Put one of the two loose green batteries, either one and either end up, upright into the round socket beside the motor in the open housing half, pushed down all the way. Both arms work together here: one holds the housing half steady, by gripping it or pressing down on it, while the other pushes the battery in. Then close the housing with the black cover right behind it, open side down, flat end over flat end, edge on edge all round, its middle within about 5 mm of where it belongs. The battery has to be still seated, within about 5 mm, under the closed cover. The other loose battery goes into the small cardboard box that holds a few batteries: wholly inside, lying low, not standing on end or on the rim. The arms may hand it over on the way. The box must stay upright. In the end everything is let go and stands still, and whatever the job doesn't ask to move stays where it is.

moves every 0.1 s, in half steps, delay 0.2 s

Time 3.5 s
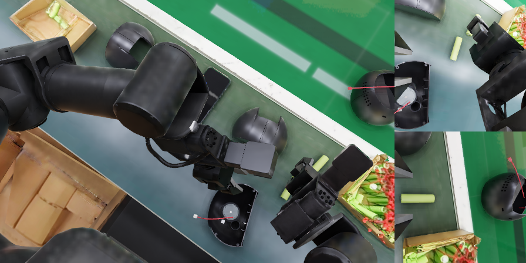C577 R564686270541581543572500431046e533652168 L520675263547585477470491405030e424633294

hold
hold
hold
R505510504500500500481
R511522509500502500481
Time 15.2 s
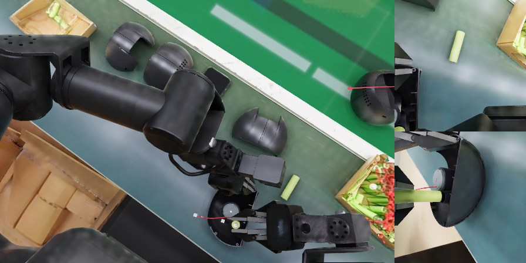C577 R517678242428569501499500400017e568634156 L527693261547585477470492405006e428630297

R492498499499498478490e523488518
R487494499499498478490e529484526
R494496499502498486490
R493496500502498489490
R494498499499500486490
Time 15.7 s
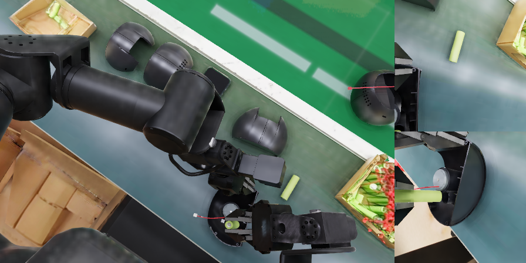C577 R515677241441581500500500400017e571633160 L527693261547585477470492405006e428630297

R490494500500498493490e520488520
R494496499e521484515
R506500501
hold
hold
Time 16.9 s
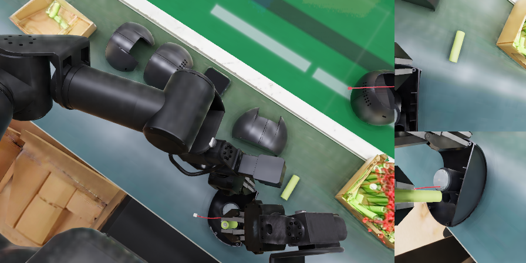C577 R514678241447585501501501400017e575630164 L527693261547585477470492405006e428630297

R503512500
R503512500
R499508498e509492506
R497506500e510492507
R499504498498500501490
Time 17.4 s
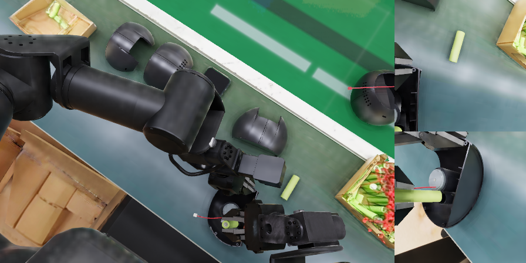C577 R514679242448585501501501400017e576629164 L527693261547585477470492405006e428630297

R497504500
R502504499500500510490
R504504499500500517490
R509504499500502517490
R510504500499502516490
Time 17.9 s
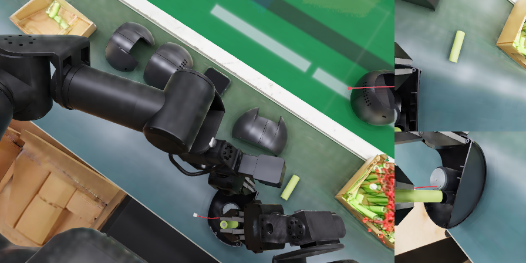C577 R513680241442581500502501400017e577628164 L527693261547585477470492405006e428630297

R510504500499502516490e483512480
R512506499499502516490e477516479
R512506499497502520490
R513508501498502521490
R510508500498502514490
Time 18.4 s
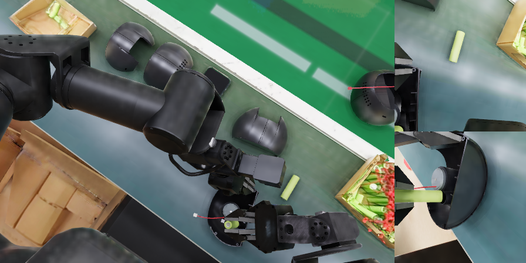C577 R515679241430571500501502400017e575629159 L527693261547585477470492405006e428630297

R510510500499502508490e476522490
R512512499500502510490e467526489
R514514499498502511490
R516514501495504511490
R513514501496504505490
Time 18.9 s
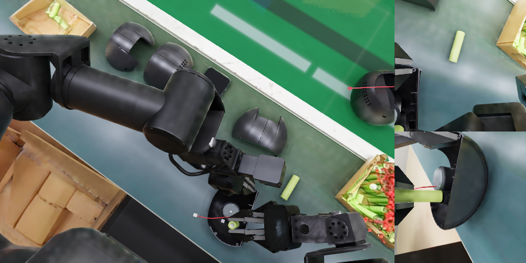C577 R517679241422563500502503400017e571632157 L527693261547585477470492405006e428630297

R510514500
R507514500
R507514500
R509514499
R509514499
R507514500
R507514500
R508514501
R507514500
R509514499
R509514499
R507514500
R506508501
R506502501
R501496502499504496490
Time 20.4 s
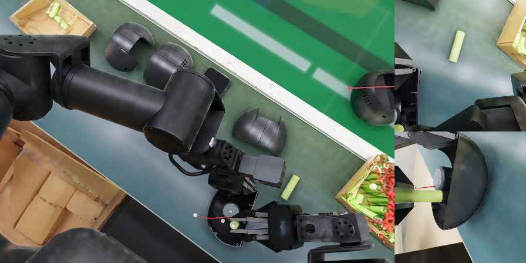C577 R517679241419559500502502400017e568634156 L527693261547585477470492405006e428630297

R496488501500504493490
R491490501498514484490
R488496501498522477490
R489498495499512486490e485504483
R486498495497512485490e485508489
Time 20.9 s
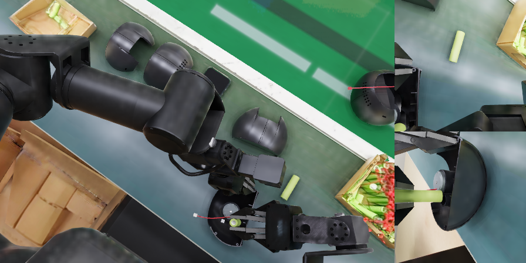C577 R517678243428569507491501400017e568634155 L527693261547585477470492405006e428630297

R488502501496520478490
R484496499499512486490
R486498498
R494504499499502498490
R497504500
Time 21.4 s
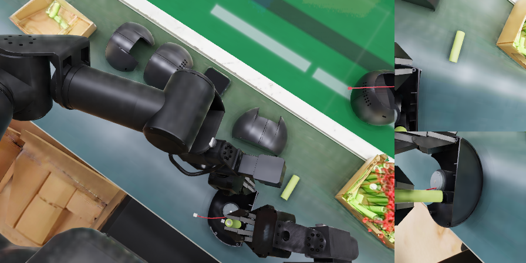C577 R515678242438577513481501402017e566634153 L527693261547585477470492405006e428630297

Re507496500
Re507494500
hold
hold
hold
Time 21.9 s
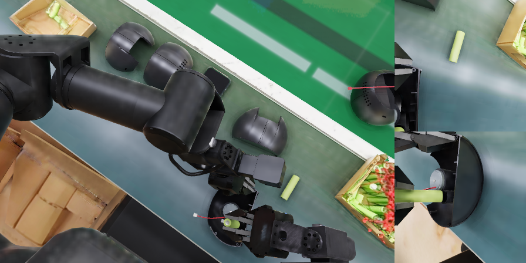C577 R514679242438578513480501402017e566634153 L527693261547585477470492405006e428630297

R502502499502500503490
R502502496503500508490
R504506495500502507490
R502506499500502507490
R502506499
R503506500501500504490
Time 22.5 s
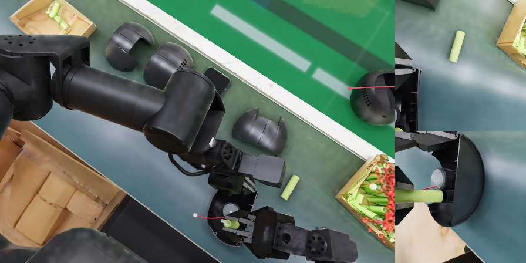C577 R514679242435574514480501402017e566633151 L527693261547585477470492405006e428630297

R500506500
R501506502501500504490e484508495
Re484508495
hold
hold
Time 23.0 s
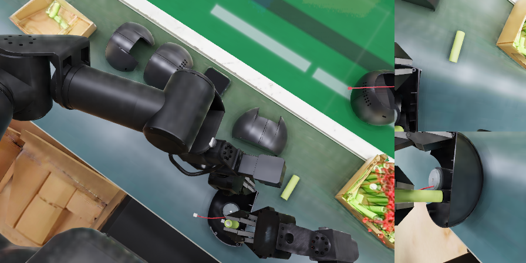C577 R515680242433572514480501402017e565634150 L527693261547585477470492405006e428630297

hold
R497500500502500506490
R500500500503500510490
R502500499504500512490
R504500499503502515490
R506502498503502515490e473512487
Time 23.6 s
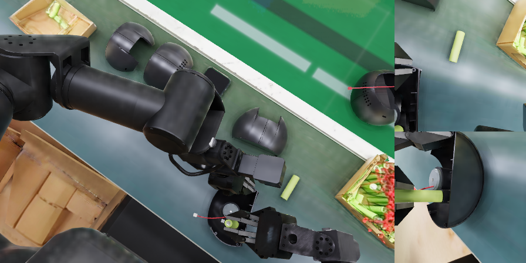C577 R515680242429568515481501402017e563635149 L527693261547585477470492405006e428630297

R506502498502500513490e469516491
R506502498502500516490
R509502499503500518490
R509504499503502518490
R509506499503502518490e470516497
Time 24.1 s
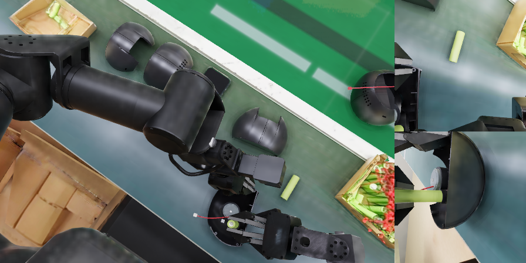C577 R516680242420557517480502402017e558637147 L527693261547585477470492405006e428630297

R510506497503500515490e461522501
R509506499503502515490
R509506499501502512490
R507506500501502509490
R506502501
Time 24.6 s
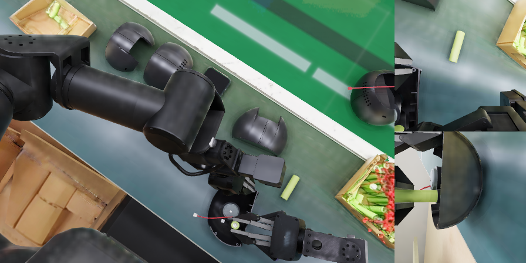C577 R518681241414547518480501402017e553640147 L527693261547585477470492405006e428630297

hold
hold
hold
R502506499
R500512500
R500522500
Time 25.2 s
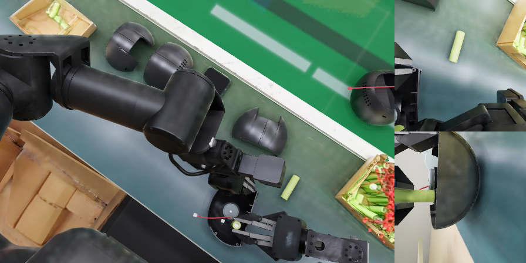C577 R518682241412544519480502402017e550642148 L527693261547585477470492405006e428630297

R500526503
R500522503
R500516503
R500508503500498500514
R500502503500498500510
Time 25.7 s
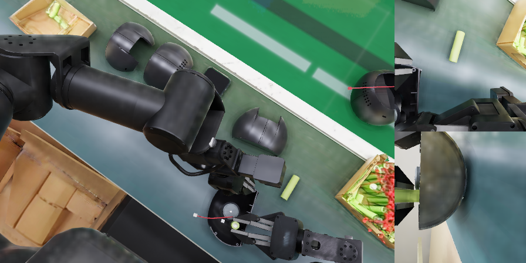C577 R518688241412544519480501402017e549642149 L527693261547585477470492405006e428630297

R500500503500500500507
hold
hold
hold
hold
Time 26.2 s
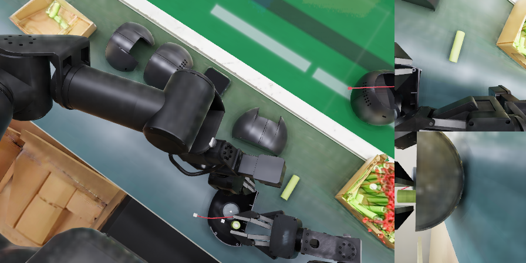C577 R518688241412544518480501402025e549643150 L527693261547585477470492405006e428630297

hold
R500492500
R502484499
R500470500502500499495e513490491
R500464497500500500495e510492490
R499478498500498500477
R496494498500498500479
R497504500500500500489
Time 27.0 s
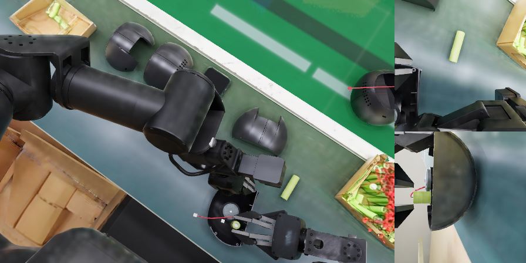C577 R518683242412544519479501402017e550642149 L527693261547585477470492405006e428630297

R497508500
R497508500
R499506498
R502506499
R502506499
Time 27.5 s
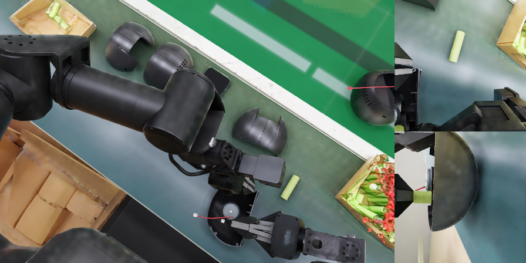C577 R518683242412544519480502402000e550642149 L527693261547585477470492405006e428630297

R500506497
R500506497
R500506497
R500506497
R500506497
R500506497
R500506497
R500506497
R500506497
R500506497
R500506497
R502490499500500497500
R502476499502498496500
R508468501510496483500
R514470505519494471500
R515472507521492467500
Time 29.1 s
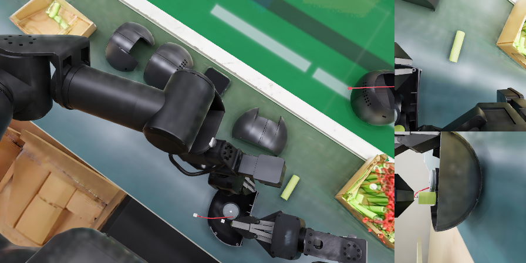C577 R518681242414547519480503402000e551641148 L527693261547585477470492405006e428630297

R515476507521492467500e539472486
R518478507521492467500e546470489 L500500500500500500523
R519482506517488465500 L500500500500500500523
R519484509515488467500 L500498500500500500518
R518484511515488467500 L503496500500500500505
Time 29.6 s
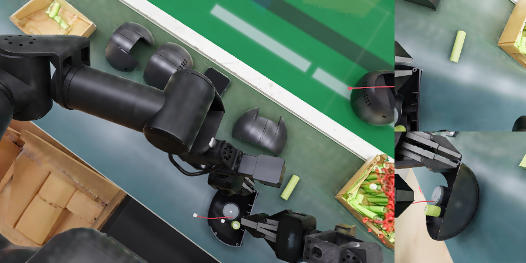C577 R524676244432569524492526404000e559635145 L526694261546586477470491405023e428630297

R520488510515488467500e548468505 L501484502
R521490512515486467500e552464507 L498474504
R524496510513486463514 L491452511502504496500
R521496512512486466506 L484436519504506495500
R509494506507490482500 L493454515502504496500
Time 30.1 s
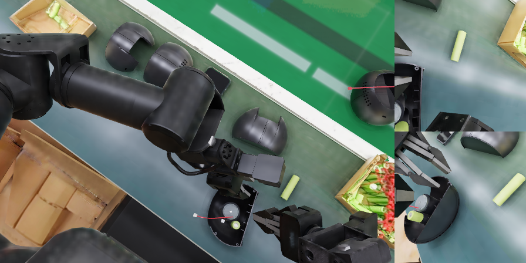C577 R530675247451583528510537407001e567630146 L525690262546586477469491405028e427629298

R508496504504492485500e529480509 L493460525504510492505
R514500505506492478505e530478510 L484452536507518490505
R515498507508488477505 L483442547512520486500
R505496504505492489500 L492462526509512491500
R508498504505492486507 L485470531510514493506
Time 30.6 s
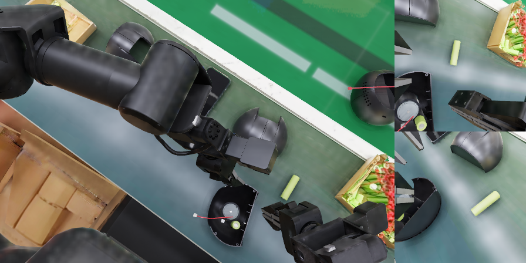C577 R534675249467589530525539411005e572627148 L522678269549584476459497409032e421621304

R515502507506490478507 L478464541510520490506
R512502506506490478505e518488511 L477462554513518491500
R513504508507488475507e519488513 L475466550515522489506
R519506509508484470506 L473466554516526488505
R509504506505488479500 L478480541511518492500
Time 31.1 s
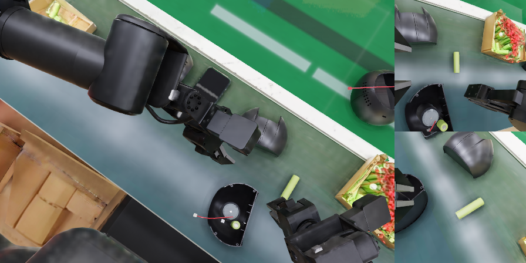C577 R538677251483593534540538416014e574626150 L517668280553581475444512418039e410608308

R512506506505488479507 L487486527508514494500
R519510509506486471507 L488486521506516495500
R520514510506484468510 L493490518503508498500
R515514511508482467507 L498498507
R515516511508482467510
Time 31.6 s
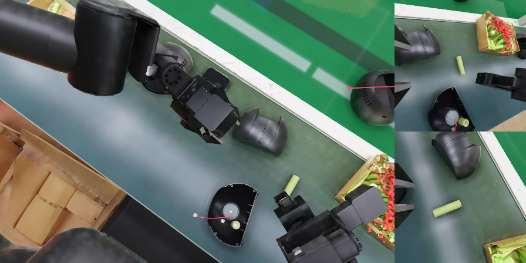C577 R543679253503592538559530425025e575626153 L513664288554580474434521428042e402601308

R513518511508482470507
R511518509508482470509e503502510
R509516509506484471506
R505512504501488482500
R502510503502492486500
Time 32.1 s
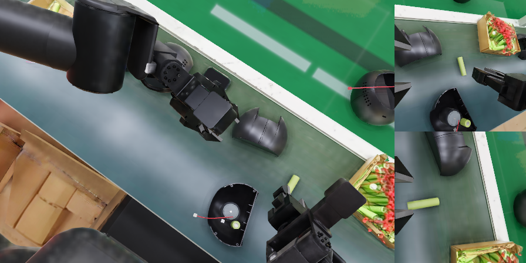C577 R548684256523585547576514437038e575627155 L513664288554580474434521428042e401600308

R505506506505492484500
R500510503504490485500
R501510502502490486500
R501510502502492486500
R502510506504492485500
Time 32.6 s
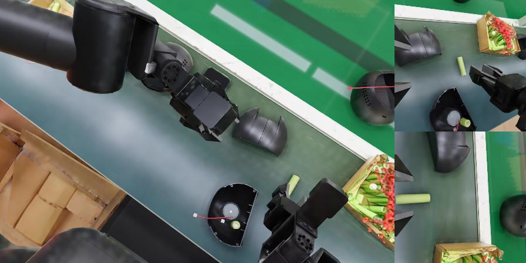C577 R550686257531580552582505443038e574628155 L513664288554580474434521428042e401600308

R497506502501494492500
R497502500
hold
hold
hold
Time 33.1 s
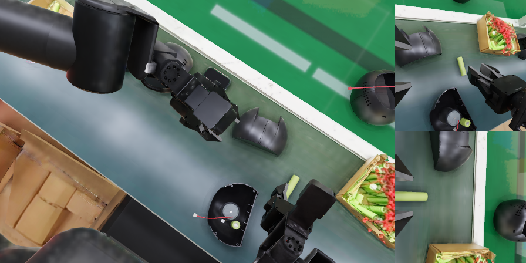C577 R550687258535577554584500446038e573629156 L513664288554580474434521428042e401600308

R500510503500500500489
R502520506501502502489
R503538508501502502492
R504546505
R501546502
R500526500
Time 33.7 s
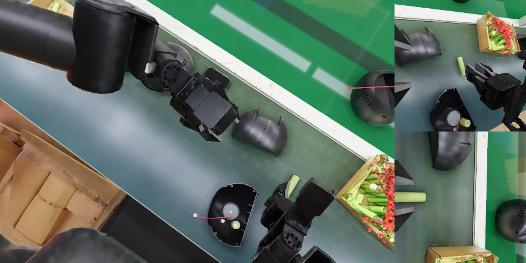C577 R551694260535576555584500446028e572631156 L513664288554580474434521428042e401600308

R499522498
R497522500
R496524498
R496518498
R498516497
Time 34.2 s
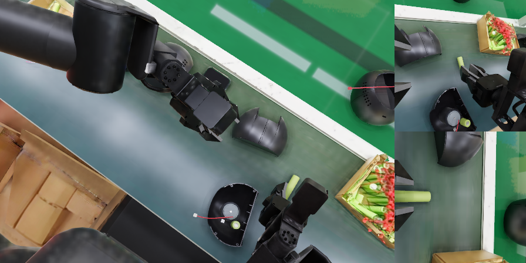C577 R551699260535576555584500446028e570633157 L513664288554580474434521428042e401600308

R499514498
R499512498
R499510498e488508497
R496512498e488510497
R498510497
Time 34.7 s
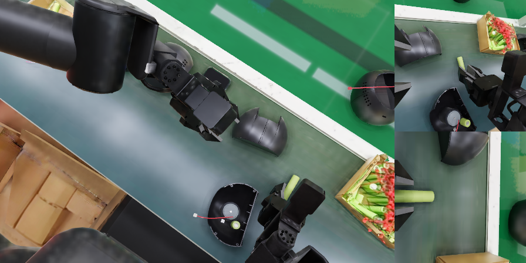C577 R551702260535576555584500446028e569634157 L513664288554580474434521428042e401600308

R499506498498500501472
R499502498498500501472
R500500500500500500484
R498500501500500500485
R498500501500500500485
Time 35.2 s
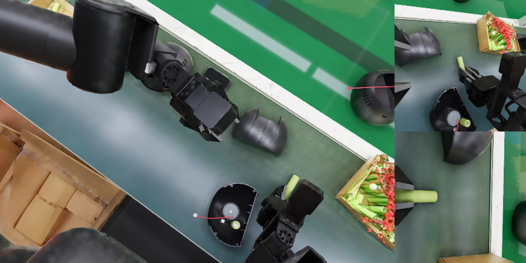C577 R551704260535577554584500446017e569633156 L513664288554580474434521428042e401600308

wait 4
R501486502498494501490
R504472505500486503490
R507448510501474504490
R509434513502466506490
R509430519504462505490
R503434518501462504490
R496440518501462504490
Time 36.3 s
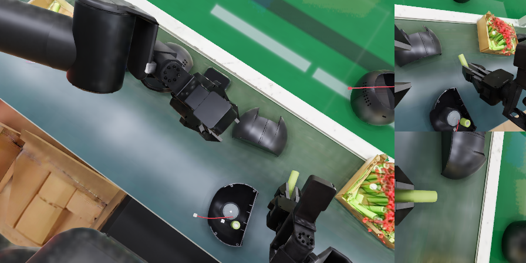C577 R550695261518579559593505465017e576626156 L513664288554580474434521428042e401600308

R493444520502464503490
R486452518501464504490
R483454520501462504490
R481458521502462503490e513490521
R476462522504464502490e508496524
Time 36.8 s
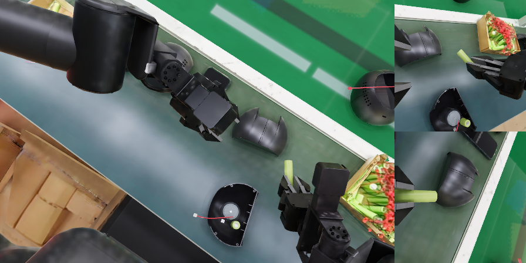C577 R546682265490580559599511503017e585616160 L513664288554580474434521428042e401600308

R468466521504464505490
R468468521502462503490
R470474520502464503490
R468474521502464503490
R469478518501464502490
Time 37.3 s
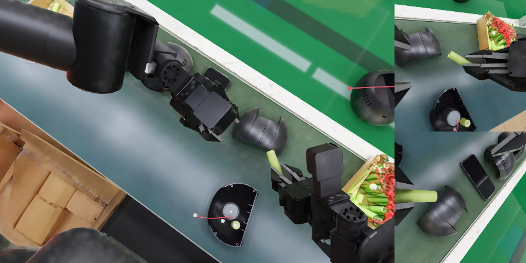C577 R538674269467578553592514537017e588614168 L513664288554580474434521428042e401600308

R473478517503466500490
R482486513503478500490
R481486511503476500490
R472482513503466500490
R476480515503470500490
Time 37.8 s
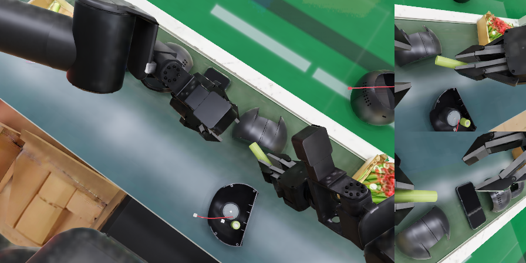C577 R531670272452577543578515561017e589613176 L513664288554580474434521428042e401600308

R483486510503478500490
R494494505500490500490e497504510
Re497508502
hold
hold
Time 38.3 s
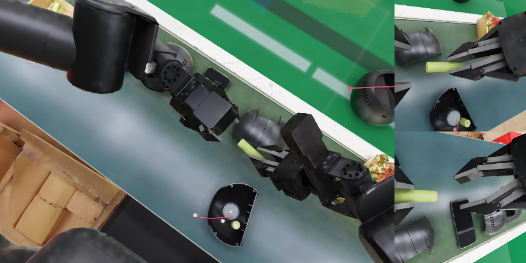C577 R528667275446576535567514573017e590612182 L513664288554580474434521428042e402600308

hold
L508504494
L516510488
L525514480500500500494
L524514478501500502494
L521510477
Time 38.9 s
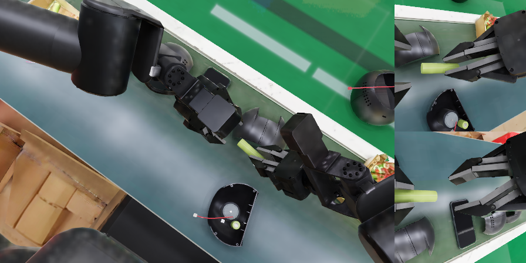C577 R527667274446576535567514573017e590612182 L516665286554580474434521428041e404602309

L517506483
L514504485
L512502489
L510502490
L508502494
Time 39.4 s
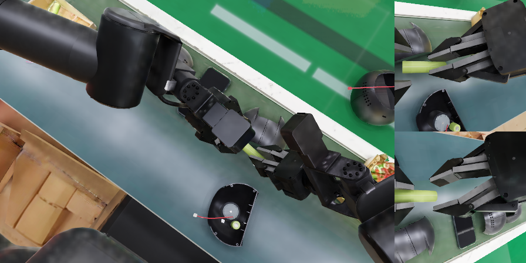C577 R527667274446576535567514573017e590612182 L520666281553581474434521428037e410605310

L508500494
L508500494
L510500493
L505500496500500500463
L502500499500500500463
